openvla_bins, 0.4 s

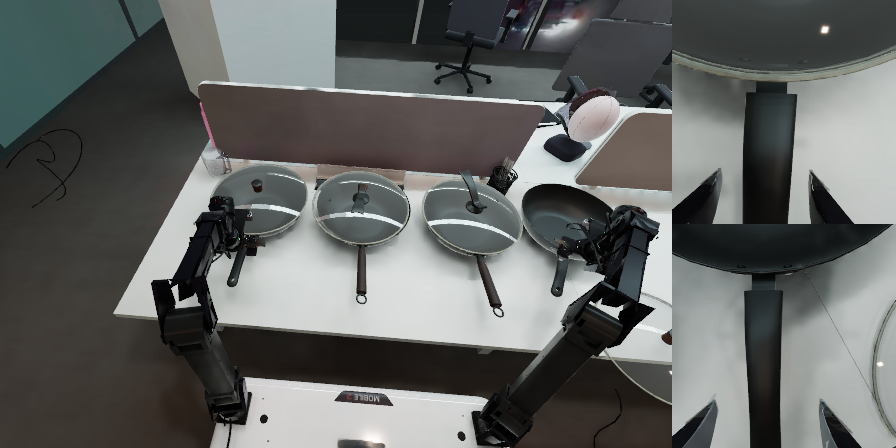R 670 109 871, 16 39 91, 84 44 -33, 60. L -282 76 927, -2 30 95, 100 7 -1, 51. Camera 874, 2 -63 -78

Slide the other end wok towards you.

128 128 128 128 128 128 177 128 136 126 120 128 127 162
